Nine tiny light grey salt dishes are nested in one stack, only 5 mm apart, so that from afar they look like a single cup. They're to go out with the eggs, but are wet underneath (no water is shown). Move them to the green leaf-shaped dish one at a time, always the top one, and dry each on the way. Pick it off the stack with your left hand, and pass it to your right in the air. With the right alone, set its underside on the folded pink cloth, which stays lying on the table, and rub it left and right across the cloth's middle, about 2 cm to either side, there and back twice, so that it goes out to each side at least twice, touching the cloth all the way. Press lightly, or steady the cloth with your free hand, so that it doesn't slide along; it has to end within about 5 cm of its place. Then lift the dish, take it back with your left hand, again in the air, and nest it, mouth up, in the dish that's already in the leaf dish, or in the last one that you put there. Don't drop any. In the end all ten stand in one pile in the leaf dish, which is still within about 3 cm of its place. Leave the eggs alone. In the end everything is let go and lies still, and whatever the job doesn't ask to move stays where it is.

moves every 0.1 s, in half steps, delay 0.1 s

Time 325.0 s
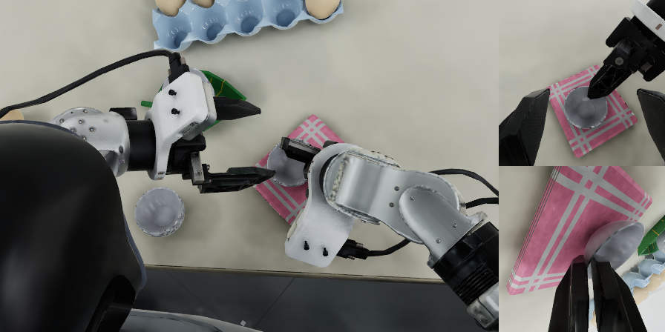C563 R471674326462579548418447523004e518638270 L464653324585550517520500402067e389638295

R561508487
R523508493
R495510495
R475510497
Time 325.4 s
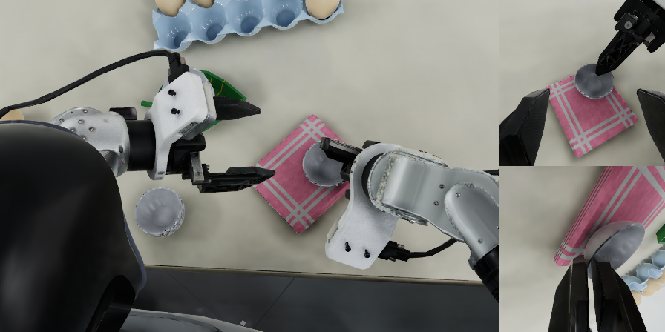C563 R480674325463579548418448523004e523633266 L464653324585550517520500402067e389638295

R467510495
R467510493
R467510495
R467510495
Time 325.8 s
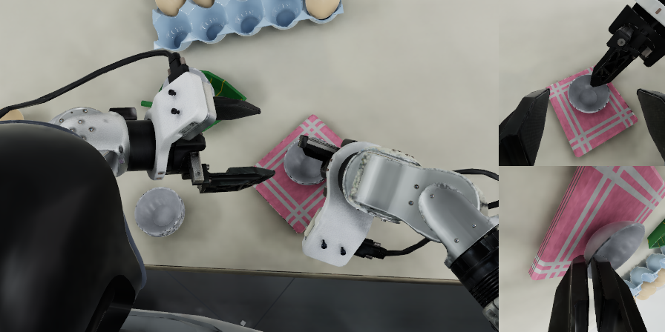C563 R475674326463579548418448524004e520636268 L464653324585550517520500402067e389638295

R467510495
R469510494
R467510493
R497508490
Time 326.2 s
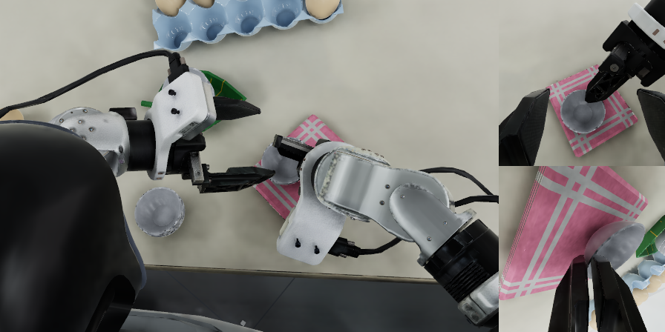C563 R469674326463579548418447524004e517639271 L464653324585550517520500402067e389638295

R524508486
R558508484
R576508483
R573508486
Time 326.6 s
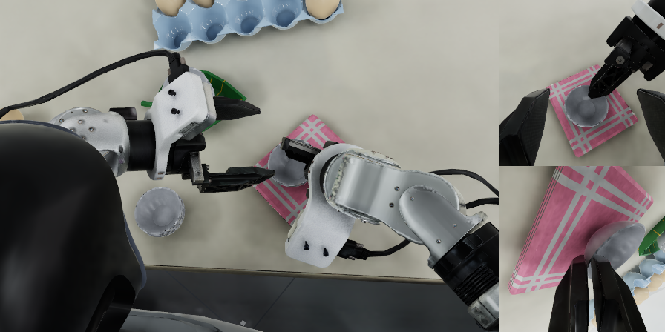C563 R473674325463579548418447523004e519637269 L464653324585550517520500402067e389638295

R561508487
R521508493
R493508495
R473510498
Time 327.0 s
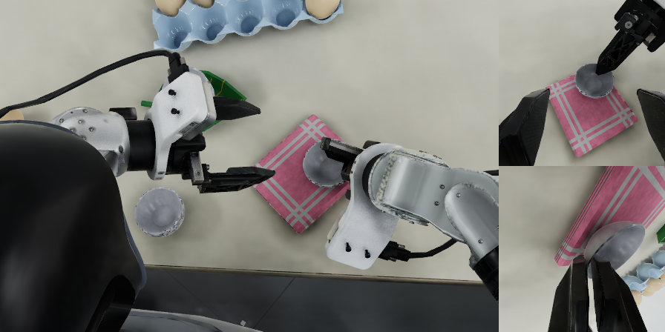C563 R481674325463580548418448523004e523633266 L464653324585550517520500402067e389638295

R469510494
R477494493
R485480492
R485450494 L508506503500500500505
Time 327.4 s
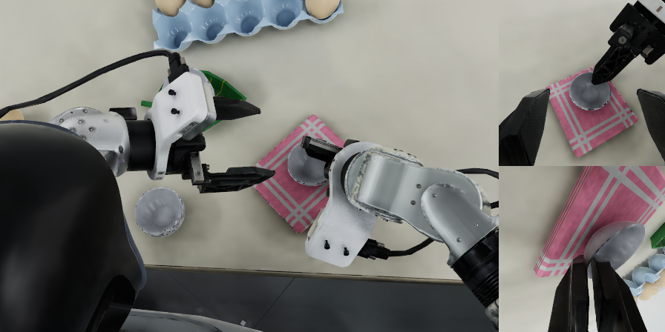C563 R476674325464581547417449524004e521635268 L464653324585550517520500402067e389638295

R482426501 L517514504500500500505
R486434502 L533528507
R492454499 L546534514
R498478498 L540528515
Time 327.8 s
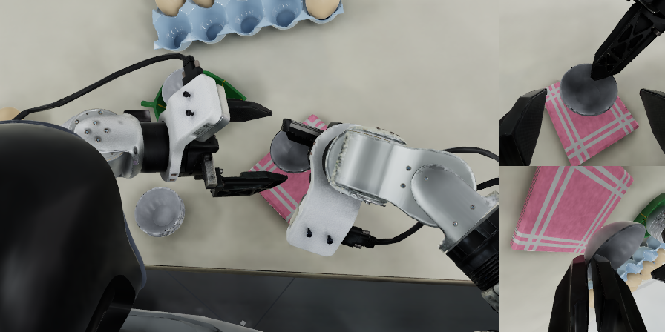C563 R474664325464581547417450524004e521633272 L467656324585550516520498402072e392640296

R500488500 L526522511
L513510506
L508500503
L506496501
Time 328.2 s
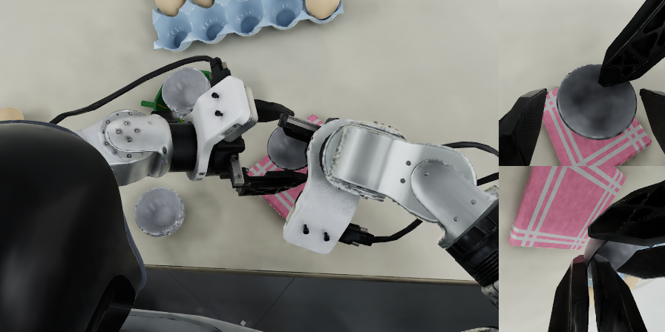C563 R474662325464581546417450524004e521633272 L471661326585551516520498402072e395641297

L506494501
L506494501
L504494501
L504496501
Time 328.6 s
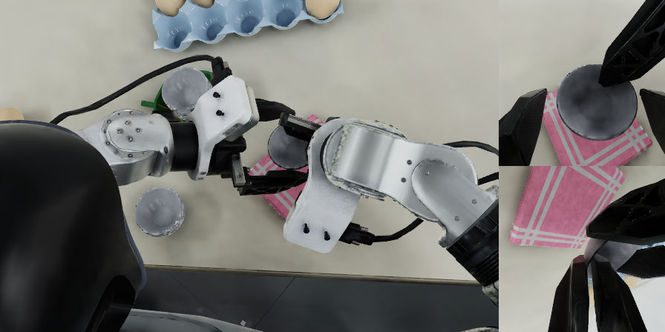C563 R474662325464581546417450525004e521633272 L471660326585551516520498402072e396641297

hold
hold
hold
hold
L500500500500500500473
